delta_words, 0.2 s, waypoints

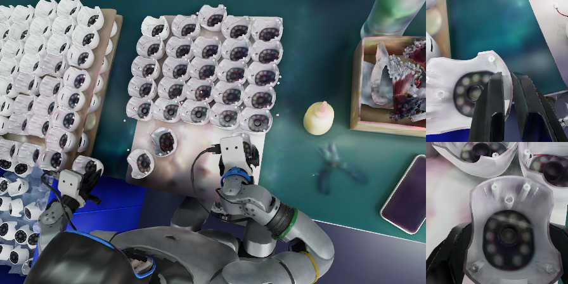R -116 688 103, -4 72 69, 100 -2 8, 61. L -517 656 52, 17 63 76, 91 19 -37, 8. Camera 709, -26 95 17, 96 27 0

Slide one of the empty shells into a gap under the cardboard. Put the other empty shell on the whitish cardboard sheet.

R left 1 up 1 tipaway 0 open 20 L right 0 tipnear 1 cw 1 tipright 2 close 8
